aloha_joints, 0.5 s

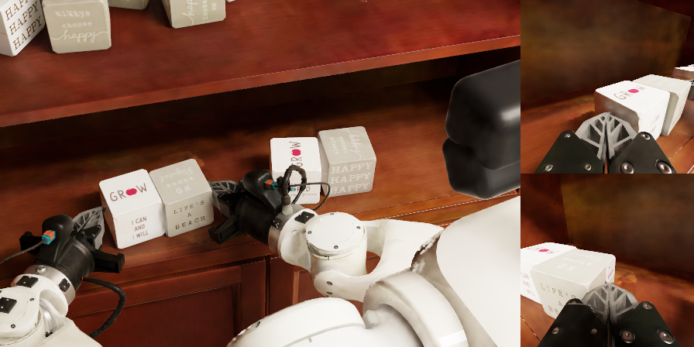R joints -66 -76 31 -83 31 4 -31, 544 78 46, 92 36 -18, 37 -93 0, 0. L joints 74 -76 -111 -66 1 -1 -65, 558 246 53, 74 -65 -17, -66 -75 -1, 0. Camera -241 351 920, 64 -29 -71, -42 -91 0
[1.300, -1.332, -1.935, -1.156, 0.022, -0.012, -1.135, 0.00, -1.154, -1.319, 0.548, -1.443, 0.545, 0.069, -0.536, 0.00]

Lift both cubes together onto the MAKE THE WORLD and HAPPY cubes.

[1.307, -1.344, -1.927, -1.171, 0.023, -0.005, -1.136, 0.00, -1.144, -1.337, 0.542, -1.434, 0.543, 0.071, -0.536, 0.00]
